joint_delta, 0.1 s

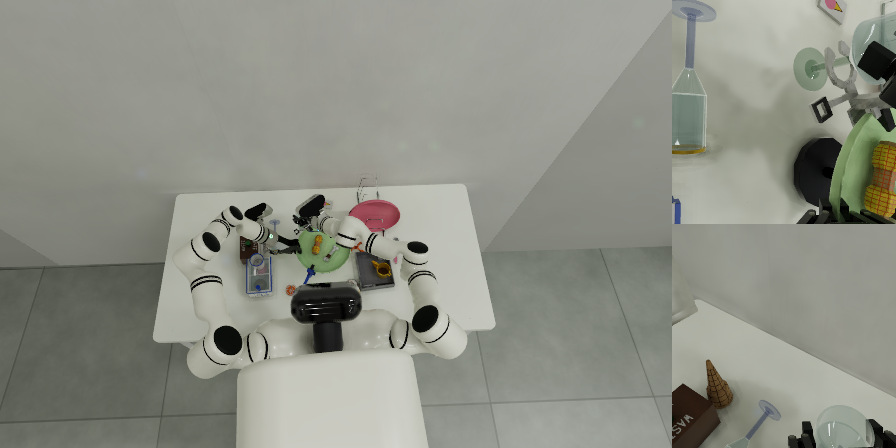R joints 63 109 46 59 -150 35 39, 533 62 154, 62 43 -65, 58 -81 1, 49. L joints -76 -85 14 -41 -4 -51 17, 405 88 114, 0 -55 -84, 1 -84 55, 6. Camera -187 -10 1438, 46 -3 -89, -9 -100 -1

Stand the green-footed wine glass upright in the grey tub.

R538513503434546471470458 L500500500500500500500494
